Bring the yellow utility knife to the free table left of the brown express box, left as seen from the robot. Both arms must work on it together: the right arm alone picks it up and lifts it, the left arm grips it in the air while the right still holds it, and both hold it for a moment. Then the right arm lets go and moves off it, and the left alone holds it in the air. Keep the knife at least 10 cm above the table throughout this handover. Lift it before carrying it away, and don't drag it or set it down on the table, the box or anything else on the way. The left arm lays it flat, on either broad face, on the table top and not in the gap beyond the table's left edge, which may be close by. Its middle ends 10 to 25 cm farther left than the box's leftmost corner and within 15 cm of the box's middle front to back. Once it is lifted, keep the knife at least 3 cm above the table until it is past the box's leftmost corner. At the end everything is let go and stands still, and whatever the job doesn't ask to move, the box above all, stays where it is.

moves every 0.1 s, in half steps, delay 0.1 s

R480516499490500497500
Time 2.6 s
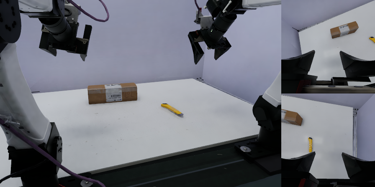C520 R566535453480571568592489538095 L439526423493544589599516500095

R460530496482500496500
R444544497473500491500
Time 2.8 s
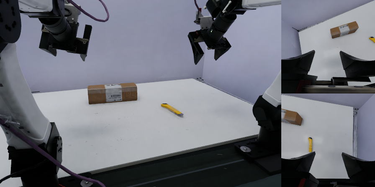C520 R565537452481574565592489539095 L439526423493544589599516500095

R433542496472500493500
R436536497473504491500
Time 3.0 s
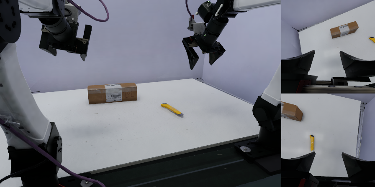C520 R559543452481580557590490543095 L439526423493544589599516500095

R441536497475506492500
R444538497473508491500
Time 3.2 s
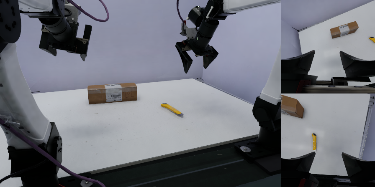C520 R554546452483584551589491544095 L439526423493544589599516500095

R445542495473508491500
R447546494471508490500
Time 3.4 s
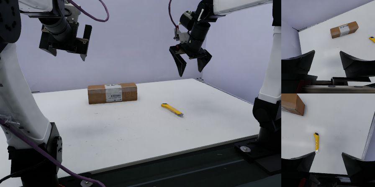C520 R549551451485588544589493544095 L439526423493544589599516500095

R445546493471506490500
R448550492470504489493
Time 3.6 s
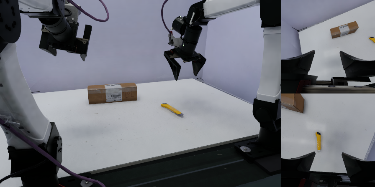C520 R545555452488592538589493544095 L439526423493544589599516500095

R449552490469504491493
R452556485468504493493
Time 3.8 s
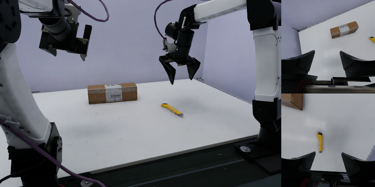C520 R541560452491595531589494545089 L439526423493544589599516500095

R454560484468504493500
R468538484476502495500
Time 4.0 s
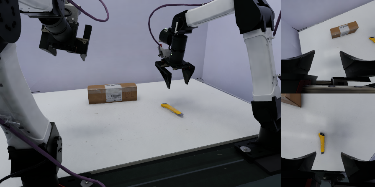C520 R538565452494597523589495545087 L439526423493544589599516500095

R472534484478502496500
R478530485479502496500
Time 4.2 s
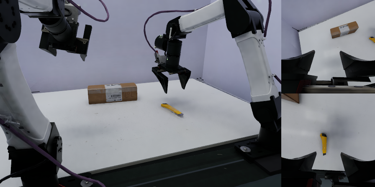C520 R536570451496598518589496545087 L439526423493544589599516500095

R477530488479502496500
R481524488484502496500
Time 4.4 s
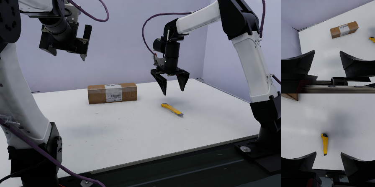C520 R534572452496599514589497545087 L439526423493544589599516500095

R487522485484502496494
R489516486486502497493
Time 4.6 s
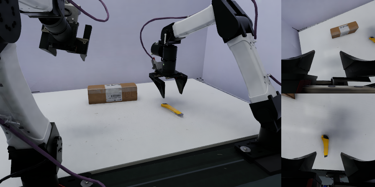C520 R534575451498599511589497545085 L439526423493544589599516500095

R489514490487502498500
R491516491487502498500
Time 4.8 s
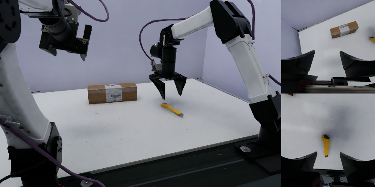C520 R533576451498600509589498545081 L439526423493544589599516500095

R495516488487502496500
R495514488488500496500
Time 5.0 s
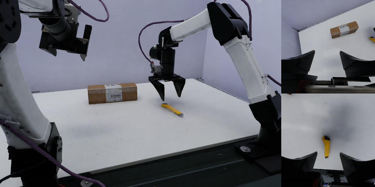C520 R533578451499600506589498545081 L439526423493544589599516500095

R493512492488500496500
R496508491490500497500
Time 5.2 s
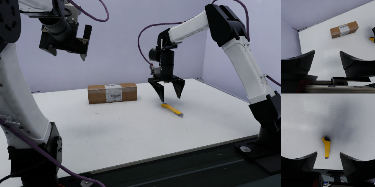C520 R532580451499600504589498545081 L439526423493544589599516500095

R496502491492502498500
R498498490494502499500
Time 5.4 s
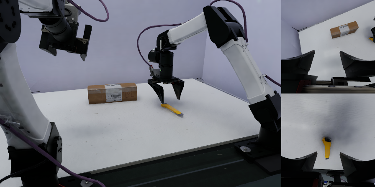C520 R532581451500600503589499545081 L439526423493544589599516500095

R497494492
R499496493
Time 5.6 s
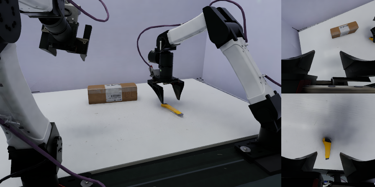C520 R532581451499600503589499545081 L439526423493544589599516500095

R499494493
R499496493
R499498493
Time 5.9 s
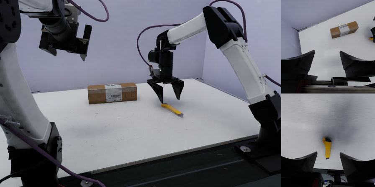C520 R532580451499600502589500545081 L439526423493544589599516500095

R500502496
hold
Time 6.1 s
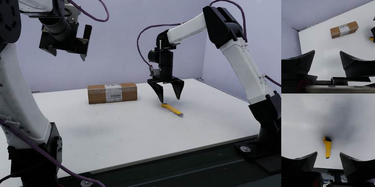C520 R532580450500600501589500545081 L439526423493544589599516500095

hold
hold
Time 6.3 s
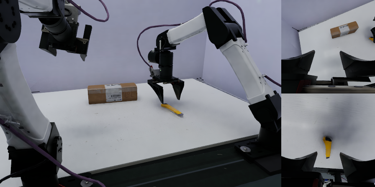C520 R532580450500600501590500545081 L439526423493544589599516500095

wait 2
R498514499
R499530497
R500540496
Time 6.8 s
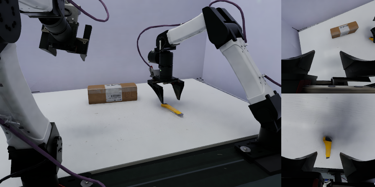C520 R532580450500600501590500545081 L439526423493544589599516500095

R503548495
R502544496
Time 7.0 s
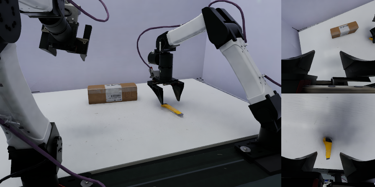C520 R532583449500600501589500545081 L439526423493544589599516500095

R501536498
R500526500
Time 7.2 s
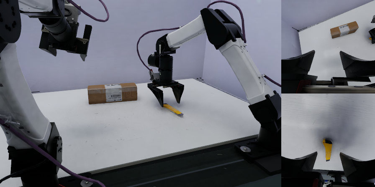C520 R532585449500600501589500545081 L439526423493544589599516500095

R501520498
R502518496
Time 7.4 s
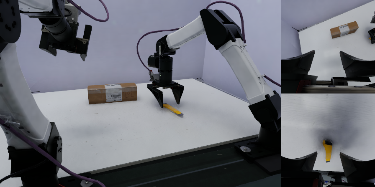C520 R532585450500600501589500545081 L439526423493544589599516500095

R504518496
R504518496498498499460
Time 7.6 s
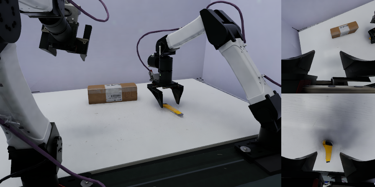C520 R532586450499600502589500545081 L439526423493544589599516500095

R504514496498498499460
R501508498500498500460
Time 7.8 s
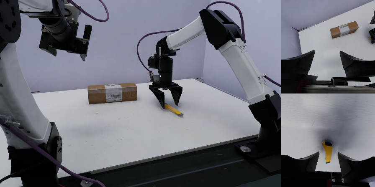C520 R532587449500600501589500545042 L439526423493544589599516500095

R500504500500498500460
R500500500500498500465
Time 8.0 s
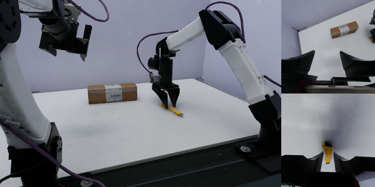C520 R532588449500600501589500545024 L439526423493544589599516500095

R500498500500498500477
R500498500500498500477
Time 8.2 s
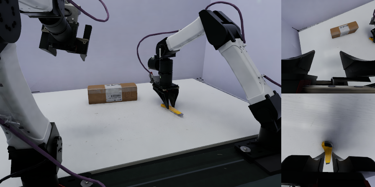C520 R532588449500600501589500545024 L439526423493544589599516500095

R500498500500498500477
R500476500500502500490 L513502493499504502500
R500454500499504502490 L527504487499508502500
R496428496499518506490 L548508475496514503500
R492406494502532510490 L565506463497518505500
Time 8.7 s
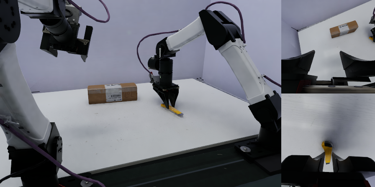C520 R532586449500600500590500544024 L441528422495546589599516497095

R483394485502546514490 L573500456499520506500
R476382477505554518490 L574500454498520508500
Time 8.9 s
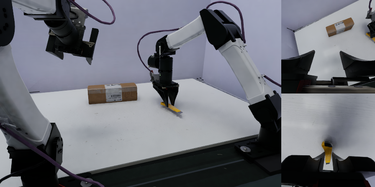C520 R531583448499600499593501537024 L448529419501547588598517490095

R461384467506558519490 L571506455498520508500
R451392460505560521490 L571512457496520509500
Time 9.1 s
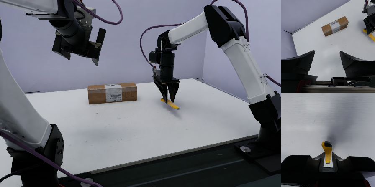C520 R529577446495600501597505525024 L455529416506547588597518484095

R444410447502560519490 L568518458496518509500
R443426440500560518490 L567516460496518509500
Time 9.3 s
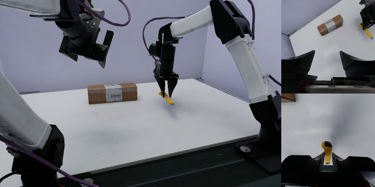C520 R525570443491600503599509514024 L462530413511549587595520477095

R452438440496560516490 L567516464496516507500
R453442446499560515490 L566518466496516507500
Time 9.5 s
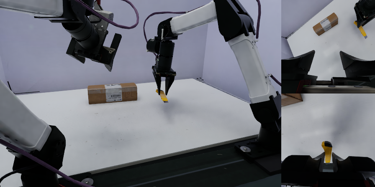C520 R521568437489599503599511502024 L468532410516550585593522470095

R454442457503556517490 L567522469497516505500
R453442463505554518490 L566524470497516505500
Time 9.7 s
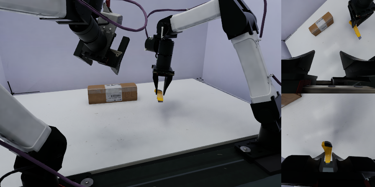C520 R518565433488599504599512490024 L474534408520552583590524464095

R457444470505548518490 L564526478498514504500
R461448476505546518490 L563526486498512504500
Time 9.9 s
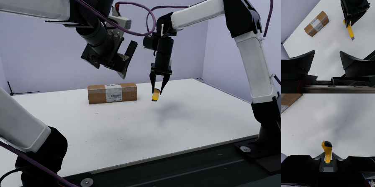C520 R514563430485599505597515480024 L480536405524554581587525458095

R467454481504540515490 L557530497499510502500
R470456483505538513490 L553528506500510500500
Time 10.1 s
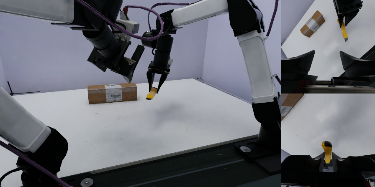C520 R512561427484598506595518472024 L485540403527556578584526453095

R473458487505534513490 L547522514503508499500
R477458488505532512490 L545516518505508498500
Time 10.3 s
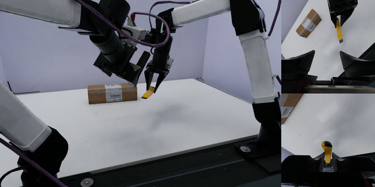C520 R509560425482598507592519466024 L488543403528558576582526450095

R480460490505528512490 L539514520506508496500
R483460494508526511490 L534514521506508496500
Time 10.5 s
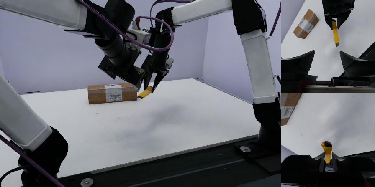C520 R508559423481598507590520461024 L491546404530559575581526447095

R487462496509524509490 L528510525506506496492
R489464499509524509490 L528508525507506495492
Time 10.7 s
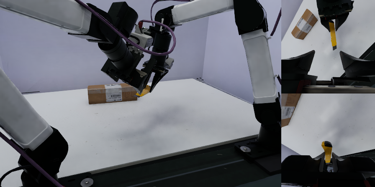C520 R506558422481598508588521458024 L492548405530559575581526447093

R494466504509518509490 L523502521507506495494
R495468506507518508490 L520500519507504495493
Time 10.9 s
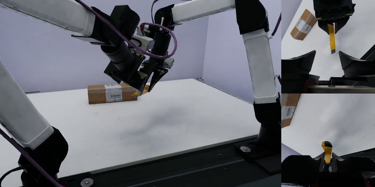C520 R505557421480598509586522455024 L493550406530559575581526447088

R495468506508516506490 L520498519507504495493
R496468507510514507490 L519498516507504495495
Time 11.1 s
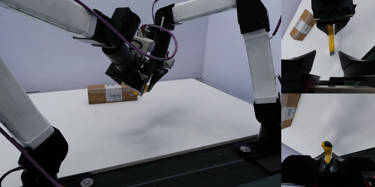C520 R505557421480598509585522452024 L494550407530559575581526447082

R496468507510510507490 L517502515506504496494
R499468511510508507490 L514502516506504496494
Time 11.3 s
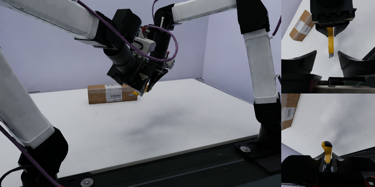C520 R504557420480598509585522451024 L494551408530559575581526447080

R503470513510508507490 L515498514506504496500
R503472513509508504490 L513498515506504496494
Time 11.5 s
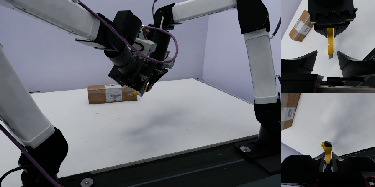C520 R504557420480598509584522451024 L495552409530559575581527447076

R503472513511506505490 L513498515504504496494
R502474510509506504490 L512498512504504496495
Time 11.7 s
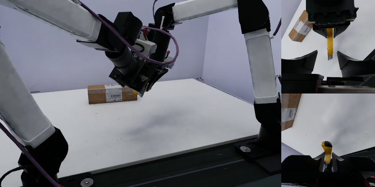C520 R504556421479597511583523450024 L495552409530559575580527447071

R501482507504504504490 L511496510504504496500
R500492504 L509492509506504496500
